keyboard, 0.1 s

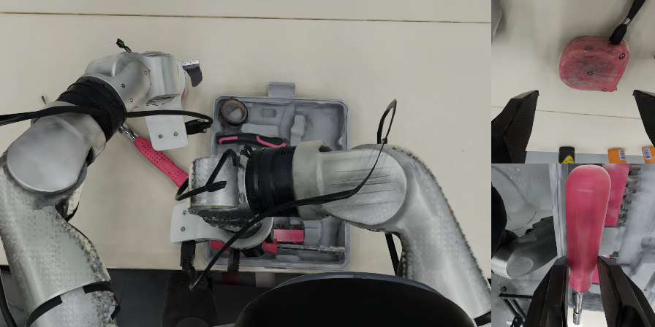R 16 669 85, 17 98 -13, 5 12 99, 19. L -115 679 314, -3 91 41, -99 3 -15, 72. Camera 728, 0 96 27, 100 0 0

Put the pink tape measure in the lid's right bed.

R> x19
